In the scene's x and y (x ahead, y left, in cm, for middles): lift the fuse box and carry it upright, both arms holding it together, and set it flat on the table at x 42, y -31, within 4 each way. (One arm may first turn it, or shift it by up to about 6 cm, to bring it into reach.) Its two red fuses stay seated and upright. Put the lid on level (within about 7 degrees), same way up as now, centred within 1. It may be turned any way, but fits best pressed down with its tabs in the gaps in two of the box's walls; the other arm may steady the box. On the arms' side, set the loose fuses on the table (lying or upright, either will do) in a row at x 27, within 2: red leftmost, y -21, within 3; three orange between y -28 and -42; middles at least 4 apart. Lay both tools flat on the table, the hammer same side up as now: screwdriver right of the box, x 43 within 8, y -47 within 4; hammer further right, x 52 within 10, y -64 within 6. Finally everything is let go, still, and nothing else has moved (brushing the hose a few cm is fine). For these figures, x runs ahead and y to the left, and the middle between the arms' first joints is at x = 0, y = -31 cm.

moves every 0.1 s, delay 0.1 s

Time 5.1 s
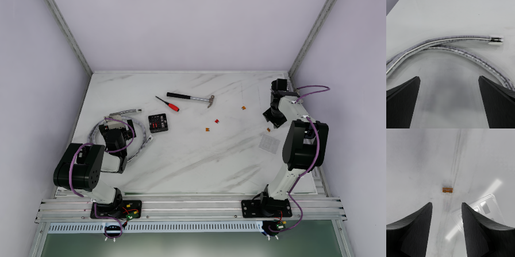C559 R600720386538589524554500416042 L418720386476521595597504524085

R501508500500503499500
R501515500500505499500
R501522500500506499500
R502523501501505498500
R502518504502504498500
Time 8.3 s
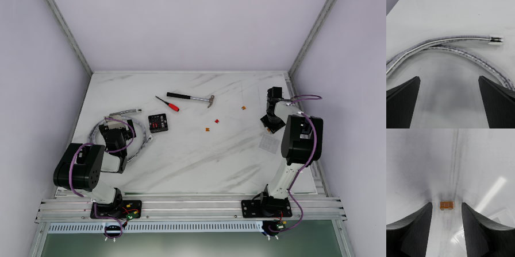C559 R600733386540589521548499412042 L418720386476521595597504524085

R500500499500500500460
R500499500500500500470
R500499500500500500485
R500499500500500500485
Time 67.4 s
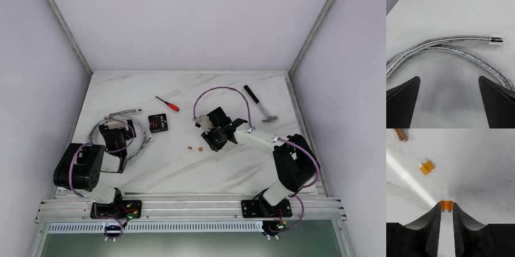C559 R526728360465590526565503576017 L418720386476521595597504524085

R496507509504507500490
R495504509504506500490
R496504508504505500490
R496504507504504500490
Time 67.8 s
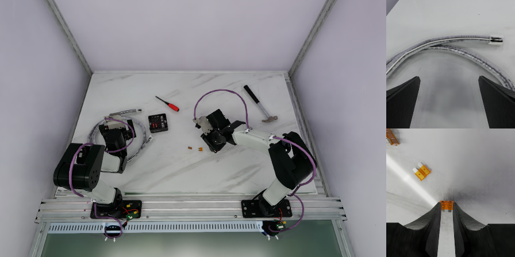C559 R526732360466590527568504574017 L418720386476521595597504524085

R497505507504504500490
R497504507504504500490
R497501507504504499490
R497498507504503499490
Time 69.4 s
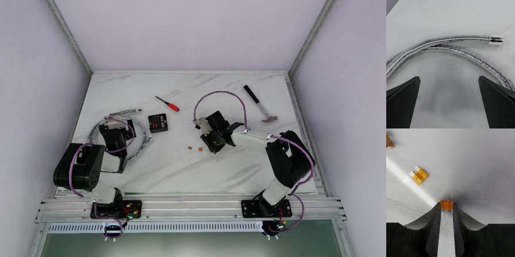C559 R525734361466590528569503573017 L418720386476521595597504524085

R498498505503503500490
R498498505503502500490
R498498505503502500490
R498498504502502500490
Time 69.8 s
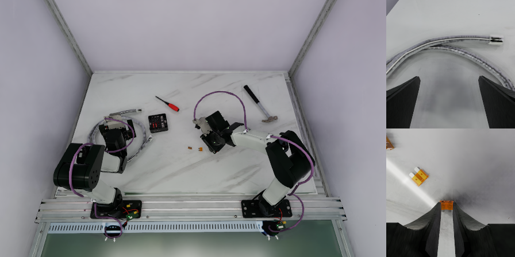C559 R525734361466590529569503572017 L418720386476521595597504524085

R499498504502502499490
R499498504502502499490
R499498504502502499490
R499498504502502499490
R498498504502502499490
R499499504
R499498504
R499498504
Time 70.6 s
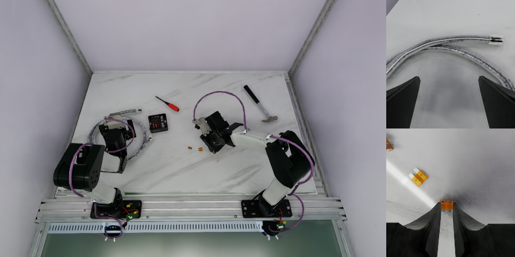C559 R525734361467590530569502572017 L418720386476521595597504524085

R499498504
R499496503502501501525
R498494503503501501525
R496480506506501504524
R494466508510501507500
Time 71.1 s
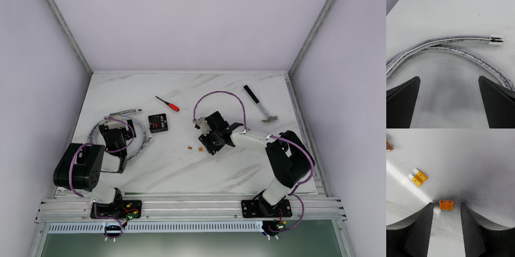C559 R525734361468590530570501572040 L418720386476521595597504524085

R492444510511501509500
R491423513512501509500
R494428523509501507500
R499440533505501504500
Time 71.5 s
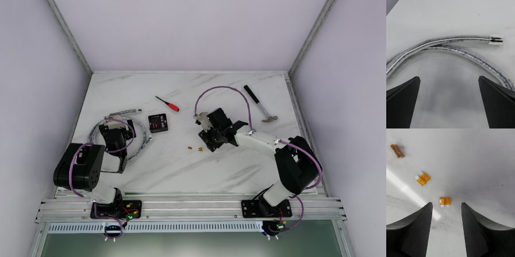C559 R523722364463585538570499571042 L418720386476521595597504524085

R507461535
R516485536496500496500
R517501535494499495500
R515506534494497495500
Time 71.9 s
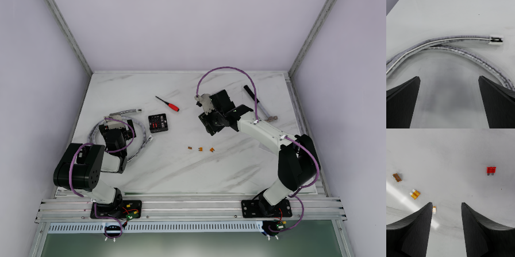C559 R524710377463582543573498568042 L418720386476521595597504524085

R514502536495497497500
R513495540497496498500
R510490537499496499500
R511492537499496500500
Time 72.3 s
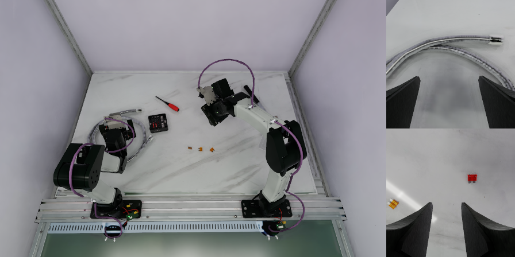C559 R528714390467586539574498567042 L418720386476521595597504524085

R511495533499496499500
R509495524498496500500
R508501519499497500500
R506504514499497500500
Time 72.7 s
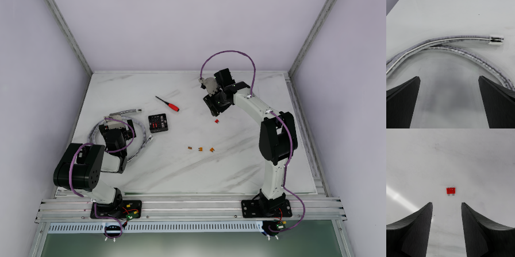C559 R531714401469587538574498567042 L418720386476521595597504524085

R504502511499497501500
R503504507499497501500
R503504501499497501500
R502503498499497501500
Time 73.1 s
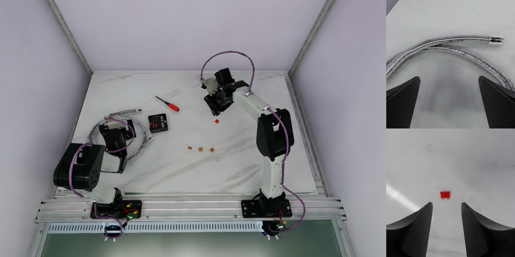C559 R533718403470588536574498567042 L418720386476521595597504524085

R502505497499497501500
R502507496499497501500
R503509495498497501500
R502508495498497501500
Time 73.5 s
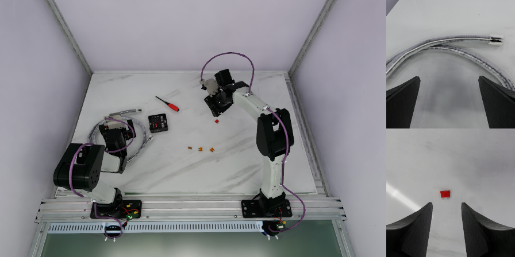C559 R533720403470589535574499567042 L418720386476521595597504524085

R502506496499497501500
R502506496
R502504497
hold
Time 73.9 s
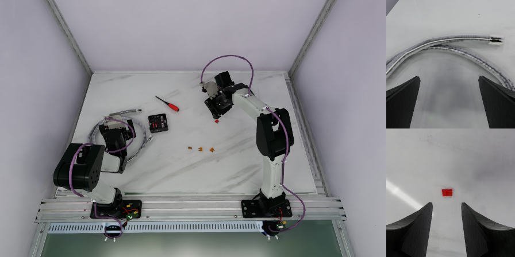C559 R534723401471590533574500567042 L418720386476521595597504524085

R500497501501498502500
R500497502501498502500
R500497501
R500497501500498502500
R500497501500498502500
R500497501500498502500
R500497501500498502500
R500496501501498502500
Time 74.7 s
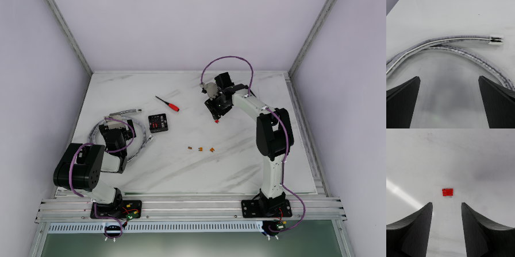C559 R534723401471590532574500568042 L418720386476521595597504524085

R501496501
R501496501
R500496501
R500497501
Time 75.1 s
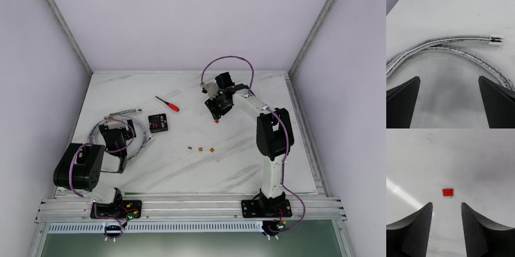C559 R534723401470590532573501568042 L418720386476521595597504524085

R500496501
R501496501
R501497501
R500497501
R501497501
R500496501
R500496501
R501496501
R501496501
R500497501
R500496501
R500506501501497501500
R500513501501495501500
R500515500501494501500
R501519499500496500500
R501517500500497500500
R500514501
